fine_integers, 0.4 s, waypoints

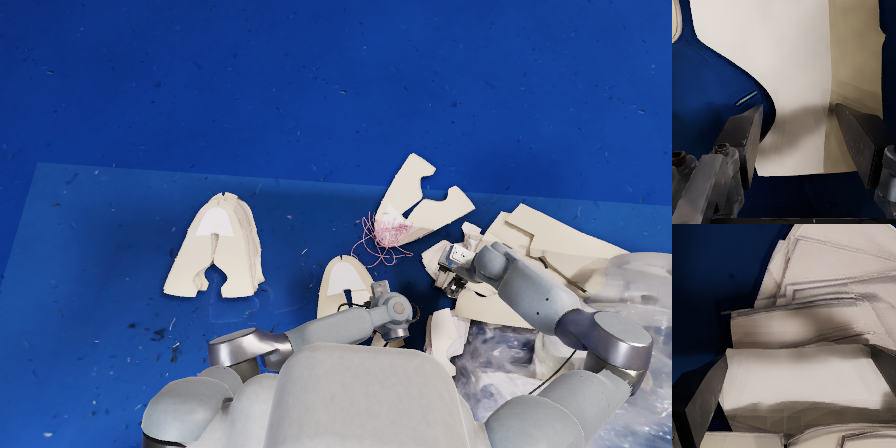R 428 -290 19, 13 14 -98, 93 -37 7, 91. L 255 -91 18, -1 0 -100, 28 -96 0, 47. Camera 61 27 1447, 33 2 -94, 7 -100 1
42814,-28964,1901,-25445,-17439,-2886,9082,25535,-9107,1785,-31082,-4395,133,4673

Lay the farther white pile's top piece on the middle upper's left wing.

43045,-28141,2517,-25402,-17451,-2919,8810,25587,-9173,3702,-31133,-4351,120,4872
